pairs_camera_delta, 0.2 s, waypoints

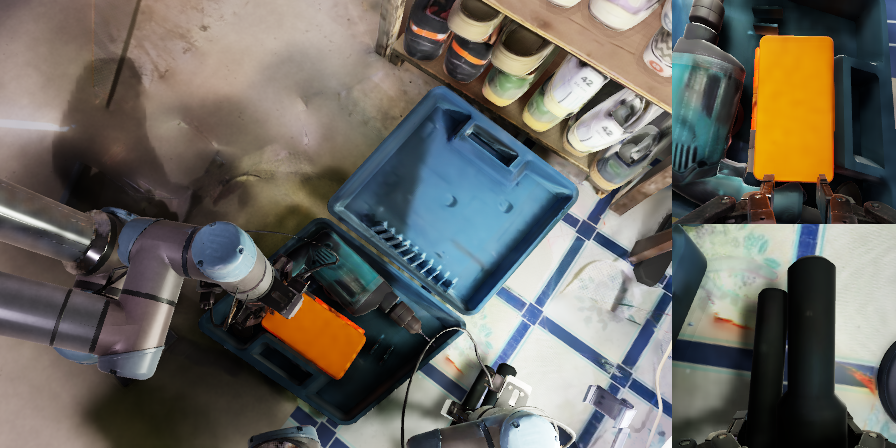R 254 372 1001, 0 28 96, 87 47 -14, 75. L -115 140 998, 12 35 93, -57 79 -22, 37. Camera 1129, 0 -28 -96

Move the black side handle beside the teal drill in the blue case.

R: position x=-23 y=-37 z=-40 rotation rx=+0.2 ry=-7.1 rz=-20.7 grip=-40 | L: position x=+0 y=+0 z=+0 grip=-1
